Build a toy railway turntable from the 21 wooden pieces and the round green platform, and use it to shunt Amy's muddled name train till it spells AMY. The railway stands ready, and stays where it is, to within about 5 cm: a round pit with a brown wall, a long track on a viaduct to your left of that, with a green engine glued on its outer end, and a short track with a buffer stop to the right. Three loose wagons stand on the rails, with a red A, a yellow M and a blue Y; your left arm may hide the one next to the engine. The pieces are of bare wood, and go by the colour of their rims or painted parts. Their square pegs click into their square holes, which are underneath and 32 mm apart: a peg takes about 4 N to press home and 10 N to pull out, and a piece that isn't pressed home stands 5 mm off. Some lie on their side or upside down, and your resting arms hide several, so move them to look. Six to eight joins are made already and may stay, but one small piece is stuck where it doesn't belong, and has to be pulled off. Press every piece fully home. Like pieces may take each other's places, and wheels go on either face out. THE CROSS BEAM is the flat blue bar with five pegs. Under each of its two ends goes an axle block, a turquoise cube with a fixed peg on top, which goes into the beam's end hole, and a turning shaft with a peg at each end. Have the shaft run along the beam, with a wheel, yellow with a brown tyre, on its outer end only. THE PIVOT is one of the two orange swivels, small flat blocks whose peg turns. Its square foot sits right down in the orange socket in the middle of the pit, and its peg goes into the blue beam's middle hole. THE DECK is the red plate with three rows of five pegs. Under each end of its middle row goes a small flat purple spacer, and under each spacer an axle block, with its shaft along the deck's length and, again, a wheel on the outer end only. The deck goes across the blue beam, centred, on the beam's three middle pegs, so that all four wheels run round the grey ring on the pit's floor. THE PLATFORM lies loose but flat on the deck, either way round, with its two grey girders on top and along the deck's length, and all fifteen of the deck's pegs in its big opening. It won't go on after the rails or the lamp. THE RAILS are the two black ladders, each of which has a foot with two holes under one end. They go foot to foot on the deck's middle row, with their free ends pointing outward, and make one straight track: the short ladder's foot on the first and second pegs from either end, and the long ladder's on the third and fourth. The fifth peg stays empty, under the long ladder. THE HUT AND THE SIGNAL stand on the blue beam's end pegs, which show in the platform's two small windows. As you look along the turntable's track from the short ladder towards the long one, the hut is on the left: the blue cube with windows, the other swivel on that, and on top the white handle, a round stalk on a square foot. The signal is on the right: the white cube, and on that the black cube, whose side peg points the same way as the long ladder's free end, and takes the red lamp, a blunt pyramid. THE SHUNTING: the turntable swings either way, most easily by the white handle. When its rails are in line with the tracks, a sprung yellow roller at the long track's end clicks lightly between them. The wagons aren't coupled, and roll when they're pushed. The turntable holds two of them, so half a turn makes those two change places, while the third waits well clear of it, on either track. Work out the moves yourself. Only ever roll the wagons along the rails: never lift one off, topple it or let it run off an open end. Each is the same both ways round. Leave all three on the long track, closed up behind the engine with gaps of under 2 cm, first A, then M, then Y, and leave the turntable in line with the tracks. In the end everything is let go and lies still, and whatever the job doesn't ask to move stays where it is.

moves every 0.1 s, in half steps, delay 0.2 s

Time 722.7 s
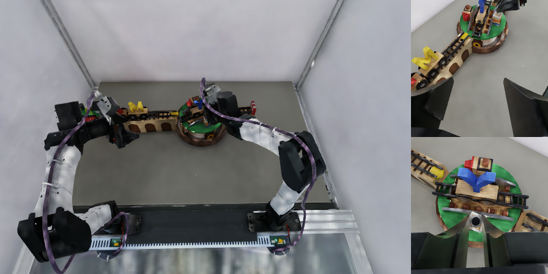C558 R502687396453546575583496555018 L436664363574534558562498422084

R484506495496508501490
R484506495496506501490
R484506497496506501490
R482506497496504501490
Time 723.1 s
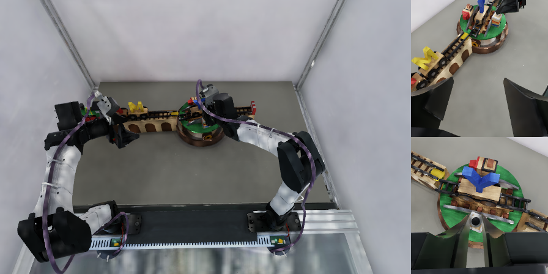C558 R500687396455546577585496553018 L436664363574534558562498422084

R482506495
R482506497
R482506497494500502490
R484506497494500502490
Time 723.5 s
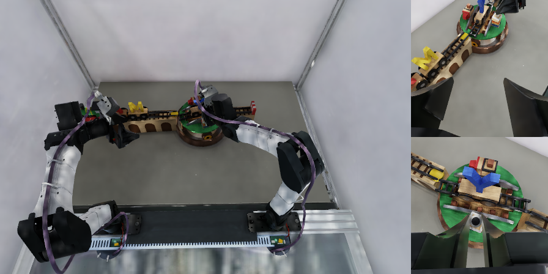C558 R500687396456545578586495551018 L436664363574534558562498422084

R482506497494500502490
R482506497494500502490
R484506497
R493506498
